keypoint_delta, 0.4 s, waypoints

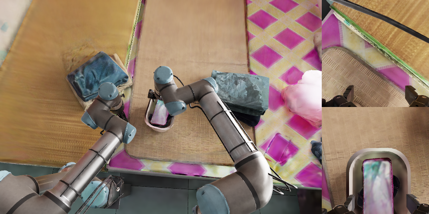R 9 1026 401, 0 100 0, 96 0 -26, 88. L -216 1075 349, 0 100 0, -54 0 84, 87. Camera 1253, 0 94 34, 100 0 0

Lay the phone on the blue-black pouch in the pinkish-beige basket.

R499500499496500502505500500 L500500500498500504503500496
